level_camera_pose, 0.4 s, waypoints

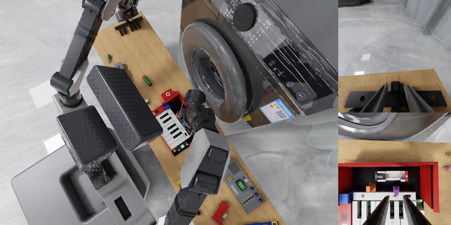R 77 743 119, 1 100 1, 56 0 -83, 21. L -242 799 748, -23 86 45, 90 1 44, 24. Camera 1167, 0 97 23, 100 0 0
R519686280501600501556500417021 L440700437477586545590501544024

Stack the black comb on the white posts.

L439700437477586545590501544020
